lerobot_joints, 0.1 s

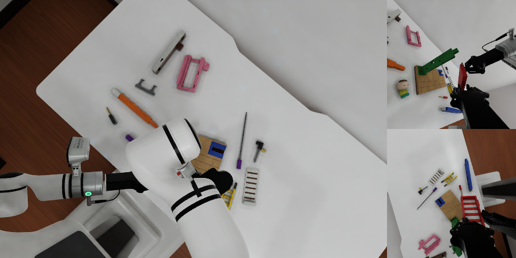R joints 97 102 24 58 100 -71 -6, 301 16 189, -2 -1 -100, -98 22 2, 6. L joints 30 -105 -36 -88 14 -23 105, 233 19 171, 70 -64 -31, -11 -53 84, 25. Camera 319 -14 843, 9 9 -99, 68 -73 0
{"right_j1.pos": 96.8, "right_j2.pos": 102.4, "right_j3.pos": 24.2, "right_j4.pos": 58.1, "right_j5.pos": 99.9, "right_j6.pos": -71.3, "right_j7.pos": -5.7, "right_grip.pos": 9, "left_j1.pos": 29.9, "left_j2.pos": -105.2, "left_j3.pos": -36.1, "left_j4.pos": -88.3, "left_j5.pos": 13.8, "left_j6.pos": -23.4, "left_j7.pos": 105.2, "left_grip.pos": 41}

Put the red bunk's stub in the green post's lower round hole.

{"right_j1.pos": 96.8, "right_j2.pos": 102.4, "right_j3.pos": 24.2, "right_j4.pos": 58.1, "right_j5.pos": 99.9, "right_j6.pos": -71.3, "right_j7.pos": -5.7, "right_grip.pos": 0, "left_j1.pos": 29.4, "left_j2.pos": -106.2, "left_j3.pos": -36.2, "left_j4.pos": -88.1, "left_j5.pos": 13.7, "left_j6.pos": -22.5, "left_j7.pos": 105.1, "left_grip.pos": 38}
